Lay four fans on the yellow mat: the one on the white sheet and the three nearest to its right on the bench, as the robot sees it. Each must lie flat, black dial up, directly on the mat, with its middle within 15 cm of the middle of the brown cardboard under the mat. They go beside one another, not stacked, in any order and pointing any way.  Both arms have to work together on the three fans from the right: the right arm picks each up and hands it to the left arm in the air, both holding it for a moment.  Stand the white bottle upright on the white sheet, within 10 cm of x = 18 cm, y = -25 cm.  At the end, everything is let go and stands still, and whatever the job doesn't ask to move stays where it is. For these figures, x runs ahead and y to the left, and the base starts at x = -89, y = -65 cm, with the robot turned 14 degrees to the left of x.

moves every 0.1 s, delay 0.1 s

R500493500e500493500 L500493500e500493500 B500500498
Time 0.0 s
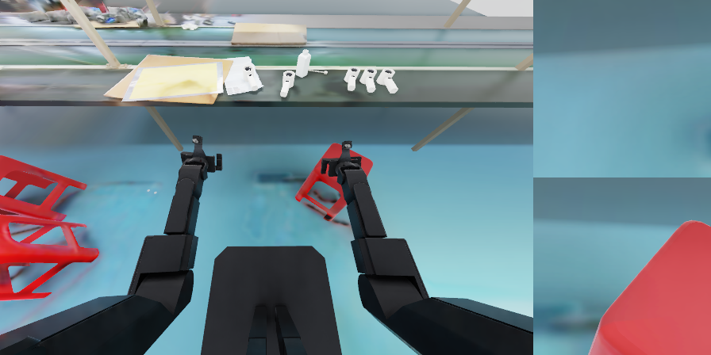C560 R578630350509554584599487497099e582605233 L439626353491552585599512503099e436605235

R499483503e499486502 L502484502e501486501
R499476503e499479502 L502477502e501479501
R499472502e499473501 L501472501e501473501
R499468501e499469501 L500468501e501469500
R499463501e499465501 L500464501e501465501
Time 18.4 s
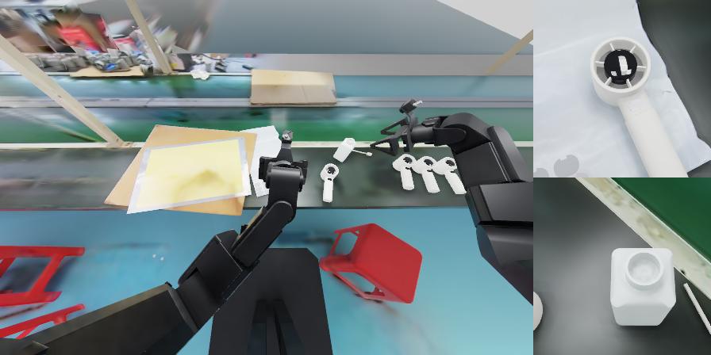C560 R601600346448570549568500573089e628570249 L514603319509571570599500488087e460608242

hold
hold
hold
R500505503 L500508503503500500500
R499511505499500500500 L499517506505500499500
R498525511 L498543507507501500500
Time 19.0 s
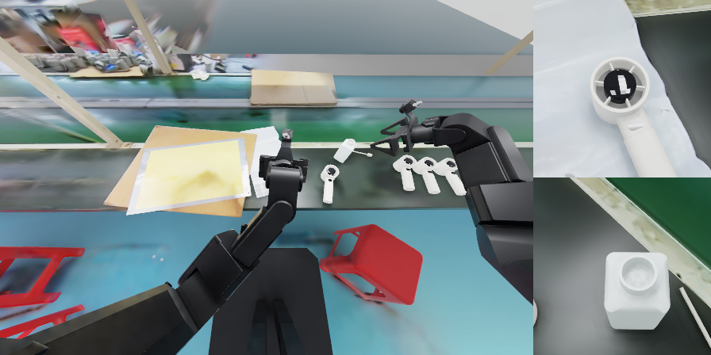C561 R596599350448570548567499575089e623569253 L510599323509566574599498489087e456606243

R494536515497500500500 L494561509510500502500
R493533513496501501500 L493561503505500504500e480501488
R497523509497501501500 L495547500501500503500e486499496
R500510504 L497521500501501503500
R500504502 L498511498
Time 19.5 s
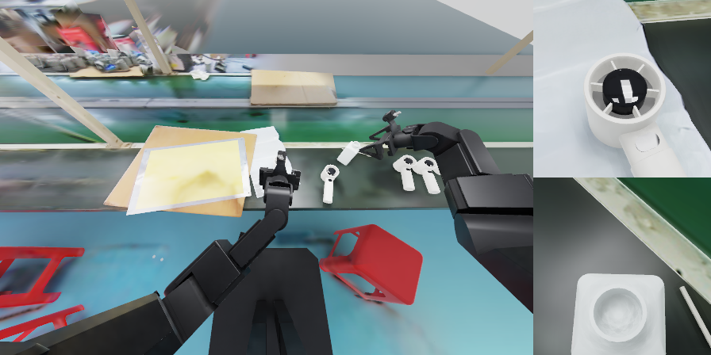C561 R594611355448572546567500574089e619571259 L509618327510554584599499489087e450607238

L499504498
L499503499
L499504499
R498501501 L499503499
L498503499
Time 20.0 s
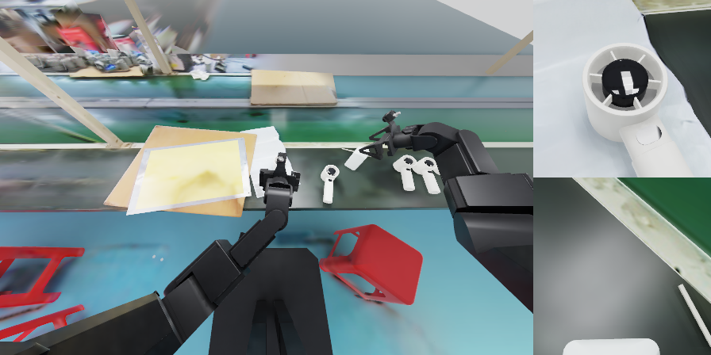C561 R594611355448572546567501574089e619571260 L509619327510555583599499489087e449607238

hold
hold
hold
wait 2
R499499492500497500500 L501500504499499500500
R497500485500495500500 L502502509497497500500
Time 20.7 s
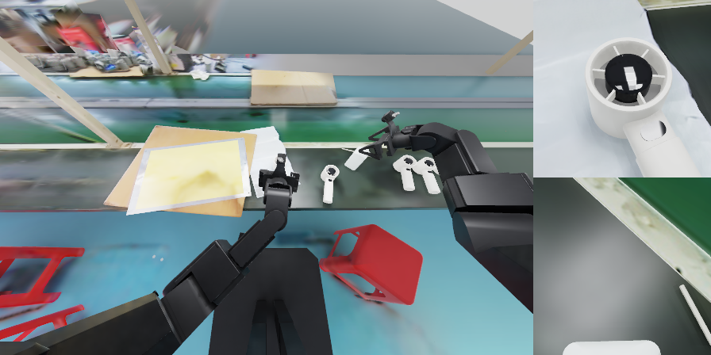C561 R594612355448572546566501575089e619571259 L508620327509555583599500489087e450607239

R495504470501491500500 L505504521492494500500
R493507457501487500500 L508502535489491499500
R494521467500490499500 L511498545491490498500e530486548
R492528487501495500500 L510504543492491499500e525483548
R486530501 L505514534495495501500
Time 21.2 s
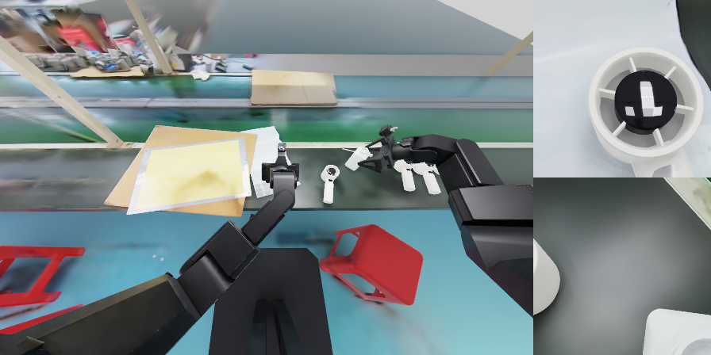C561 R590616344441571539554498584090e620572254 L509626337500568573600500501087e457605249

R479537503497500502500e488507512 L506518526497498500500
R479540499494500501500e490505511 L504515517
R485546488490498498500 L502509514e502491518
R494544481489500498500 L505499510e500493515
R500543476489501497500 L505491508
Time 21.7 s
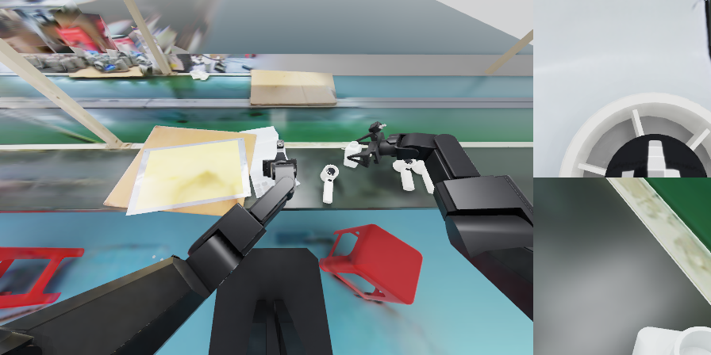C561 R583617353438564545553492584090e617573260 L509635346497572569600499505087e460601259

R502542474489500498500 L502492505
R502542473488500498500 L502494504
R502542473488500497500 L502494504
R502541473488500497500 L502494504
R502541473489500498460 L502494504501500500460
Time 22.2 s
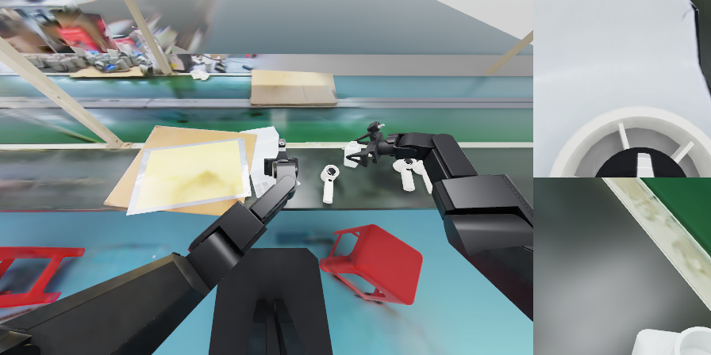C561 R583617353438565545553492584090e616573260 L510634346497572570600500505087e460600260

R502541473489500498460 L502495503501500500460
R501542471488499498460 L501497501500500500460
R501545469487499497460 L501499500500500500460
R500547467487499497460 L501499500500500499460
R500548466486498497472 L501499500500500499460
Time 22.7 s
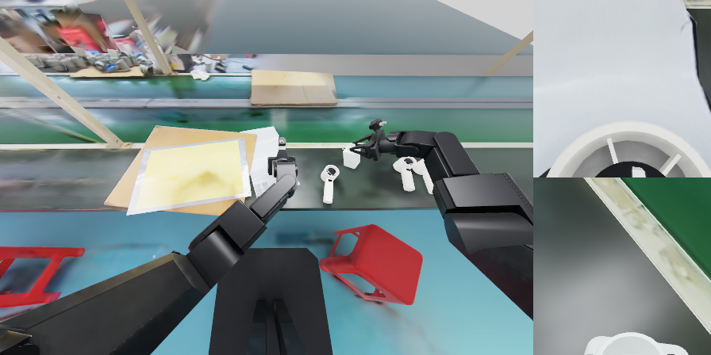C561 R583615355439563547555491583029e616573261 L510633347497571570600500504058e460600261

R500548466486498498473
R500548466487499498473
R500548467487499497473
R499542466486499497490 L499492500
R498535467487499497490 L498485500
R495517467488498498490 L493468504
R492499469489497499490 L487454508503501500490e477491520
